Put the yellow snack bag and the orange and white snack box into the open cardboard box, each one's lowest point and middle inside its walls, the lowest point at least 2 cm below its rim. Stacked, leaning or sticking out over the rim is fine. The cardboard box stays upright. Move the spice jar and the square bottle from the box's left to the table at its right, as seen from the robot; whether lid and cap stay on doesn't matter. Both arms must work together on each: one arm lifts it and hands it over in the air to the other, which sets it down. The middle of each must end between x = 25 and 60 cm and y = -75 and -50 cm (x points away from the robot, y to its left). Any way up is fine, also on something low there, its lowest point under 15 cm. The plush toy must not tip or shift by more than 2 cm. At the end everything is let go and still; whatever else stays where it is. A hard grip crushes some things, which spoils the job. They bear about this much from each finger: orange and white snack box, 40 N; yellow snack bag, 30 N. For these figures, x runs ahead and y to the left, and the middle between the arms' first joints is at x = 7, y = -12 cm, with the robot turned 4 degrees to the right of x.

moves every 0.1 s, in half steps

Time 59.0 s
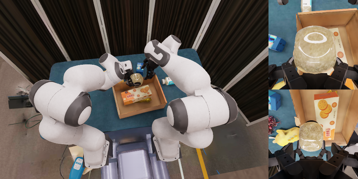C563 R514723394450586492516500401085e556620290 L498742393549587508517500401073e438621299

R499512506 L497492496
R497512506 L497492496
R497512506 L497492496
R497512506 L497492496
R499512506 L495494495
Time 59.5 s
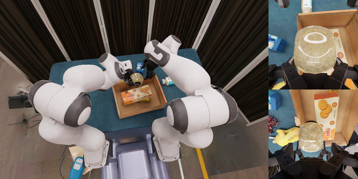C563 R514723394450586492516500401085e556620290 L499741393550586509517500401073e437621298

R499512506 L495498495
R499510506 L495502493
R499508504 L495504493
R500504502 L495504493
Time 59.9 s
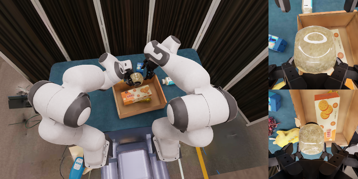C563 R514724395450586492515500401085e556620291 L499741394550586509517501401073e437621298

L495504493
L495504493
L495504493
R490518503 L495504493
R479538505 L497502494
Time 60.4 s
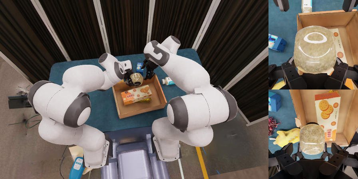C563 R514725395450586493515500401085e556620292 L498741393549586509517500401073e437621298

R467560504500498498500 L499500496
R462576501
R462574497
R466566496500494500500
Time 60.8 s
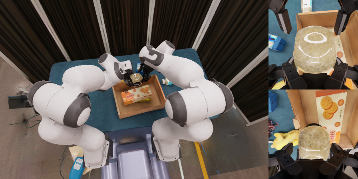C563 R509733395450586493513499401085e555620297 L498741393549587509517500401073e437621298

R472556496502494500500
R476548499502494500500
R484532500504494501500
R490518501504494501500
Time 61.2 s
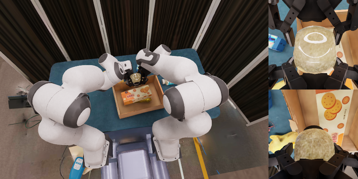C563 R505741395451587492513498401085e553620303 L498741393549586509517500401073e437621297

R494510501504494501460
R496504501504494503460
R496504501504494503460
R497502506504494501460 L505500495
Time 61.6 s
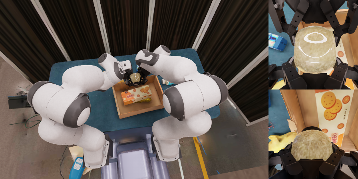C563 R504742394450586491514498401073e553620304 L497741393549587509518501402073e437621297

R499502506504494501460 L505500495
R499502506504494501460 L505500495
R499502506504494501490 L505498495498504500514
R499502506504494501490 L503498494498504500512
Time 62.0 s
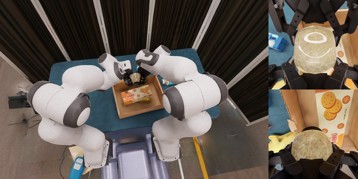C563 R504742394451586491514498401073e553620304 L497741393549587509518500402075e437621297

R499502506504494501490 L491478493498504500512
R497500504 L479460493500502500507
R497496504 L449452491
R497492504 L425450488
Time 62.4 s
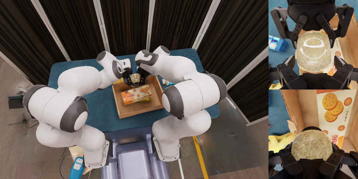C563 R504744394451587491516499401073e553620305 L496735393550586509515502401085e435620292

R525480509 L382462480
R552472515 L350470472
R597456515 L351482470
R634440510 L365488470
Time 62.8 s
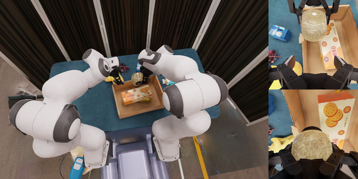C563 R512743397451587492515500401073e554620304 L477729390550586509517501401085e430620282

R662450497 L412496476
R675466487 L454502484
R677490477 L481508489
R674506468 L491510495
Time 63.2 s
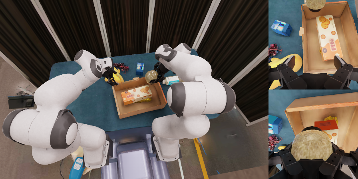C563 R538740398450587494514501401073e558620302 L470727388550586510518501402085e428621277

R670516466 L490512497
R670524466494496501490 L490512499
R670528468494496501490 L490512499
R671528474494494501490 L490510499
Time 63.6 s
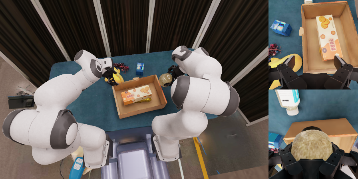C563 R563745393450587495513502401073e561621305 L470728388550586510518501402085e428621277

R674528479494494501490 L490510499
R674528481492494501490 L490510499
R633562485492494501490 L490510499
R590596490492494501490 L490510499
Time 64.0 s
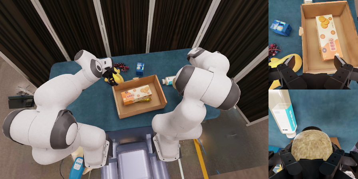C563 R587752391451587496513503401073e566623315 L470728388550586509517501401085e428621277

R543616494490494501490 L492510501
R516622502492494501490 L492508501
R505596507494496501490 L494506503
R503568510 L496506503
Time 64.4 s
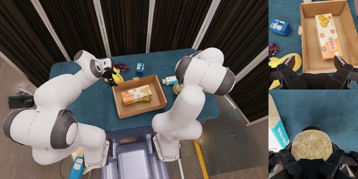C563 R590770389451587491516499401073e569628330 L469728387550586509517501401085e428621277

R502542512 L497506504
R504524513 L497506504
R503518510 L497506504
R503518510 L497506504
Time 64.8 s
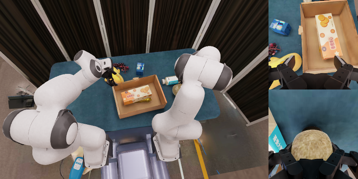C563 R590776389451587490516498401073e570631336 L469728388550586509517501401085e428621277

R501510508 L499504504
R501504508 L502504502
R503498508501500504514 L502502502
R503496508501502504512 L501500504
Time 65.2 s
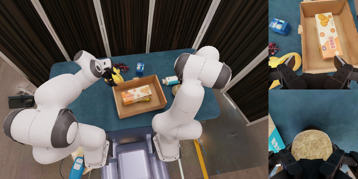C563 R590778390451587490516498401076e570632338 L469729387550586509516500401085e428621277

R503494508501502504512 L501498504
R501496506501500504507 L501498504
R502474502 L503498504
R500454502 L503498504
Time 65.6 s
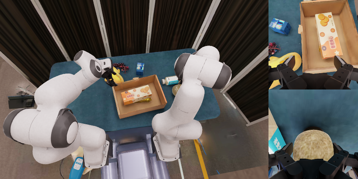C563 R591777391451587491516499401085e570631337 L468729387550586509516500401085e428621277

R500432500 L503498504
R499412496 L501498504
R499390492 L501498504
R500372488 L501498504
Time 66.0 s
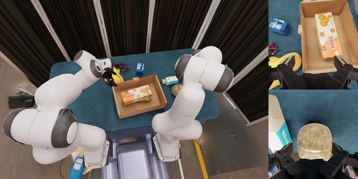C563 R591768392450586493517501402085e569629332 L469729387549587509516500401085e428621277

R500370486 L501498504
R500374482494504499500 L501498504
R499410480494504499500
R499444478492502499500
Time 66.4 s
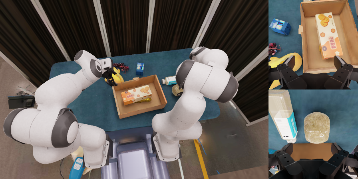C563 R591753394450587494517503401085e568624321 L469729388549587509516501401085e428621277

R499472476492502501500
R500488472490500501500
R500492472490502501500
R501492474490502501500
R501492474490502501500
R501490474490502499500
R501490474490500499500
R501490474490500499500
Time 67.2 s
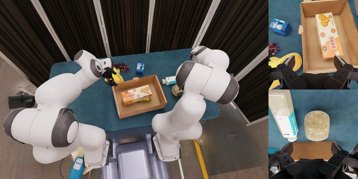C563 R591752394450587494516503401085e567624319 L469729388549587509516501401085e428621278

R501490474490500501500
R499490476490502501500
R501490476492502501500
R501490476492502499500
R501490476492502499500
R501490476492502499500
R501490476492502499500
R501490476492502499500
R499490478492500501500
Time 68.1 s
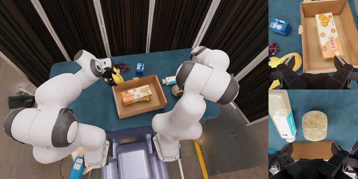C563 R591752392450587492516501401085e567624319 L469729388549587509516501401085e428621278

R498490484
R499492492
R499494496
R499496496
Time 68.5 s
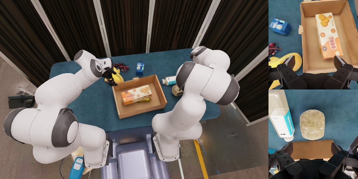C563 R591751391450586491516499401085e567623318 L469729388549587509516500401085e428621278

R499496496
R500496498
R500496498
R500496498
R500496498
R500496498
R500496498
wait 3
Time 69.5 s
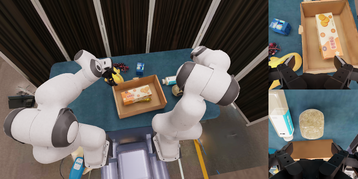C563 R591751390450586491516499401085e567623318 L469729388549587509516500401085e428621278

hold
hold
hold
hold
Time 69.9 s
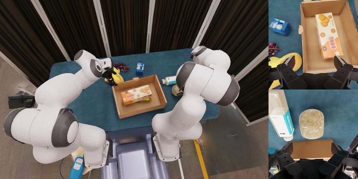C563 R591751390450586491516499401085e567623318 L469729388549587509516500401085e428621278

hold
hold
hold
hold
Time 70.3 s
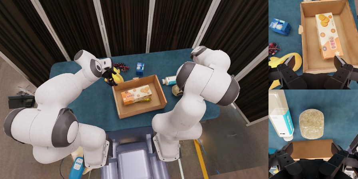C563 R591751390450586491516499401085e567623318 L469729388549587509516500401085e428621278

hold
hold
hold
hold
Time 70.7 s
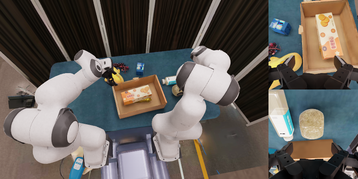C563 R591751390450586491516499401085e567623318 L469729388549587509516500401085e428621278

done
